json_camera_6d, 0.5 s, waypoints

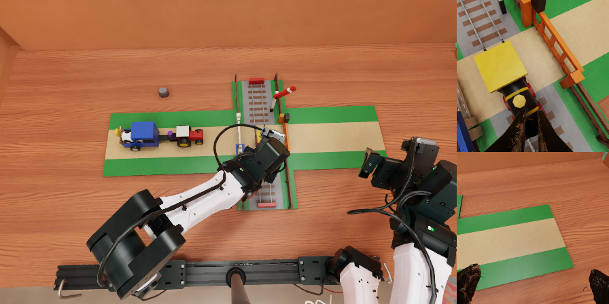R 389 13 644, 18 -55 81, 97 21 -8, 96. L 106 12 769, 31 -26 91, 89 43 -18, 13. Camera 795, 0 -34 -94
{"right": {"position": [0.389, 0.013, 0.644], "rotation": [0.127, -0.808, -0.576, 0.975, 0.209, -0.079], "gripper": 0.096}, "left": {"position": [0.106, 0.012, 0.769], "rotation": [0.341, -0.867, -0.363, 0.886, 0.426, -0.185], "gripper": 0.013}}

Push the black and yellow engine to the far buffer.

{"right": {"position": [0.389, 0.013, 0.644], "rotation": [0.127, -0.808, -0.576, 0.975, 0.209, -0.079], "gripper": 0.096}, "left": {"position": [0.098, -0.054, 0.792], "rotation": [0.345, -0.864, -0.365, 0.890, 0.425, -0.164], "gripper": 0.000}}
